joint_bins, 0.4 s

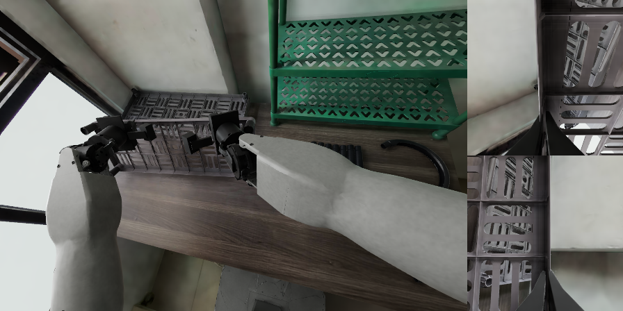R joints -51 -22 87 88 9 -29 3, 601 192 205, 65 61 -45, 54 5 84, 3. L joints -2 2 24 -104 -91 -10 44, 577 469 204, 80 26 -54, -55 -5 -83, 3. Camera 333 -2 623, 37 27 -89, 21 -96 -20

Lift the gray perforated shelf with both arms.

138 124 140 141 164 108 81 0 104 126 131 124 143 127 54 0
